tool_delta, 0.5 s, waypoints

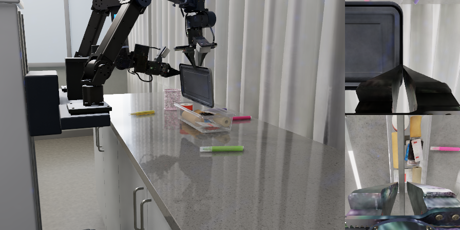R 94 78 1270, 8 100 2, 95 -9 31, 16. L 23 112 1445, 93 18 31, -31 -1 95, 1. Camera 311, 0 20 98, 100 0 0

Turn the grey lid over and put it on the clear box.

R500500502500500499484 L500500500501501500499
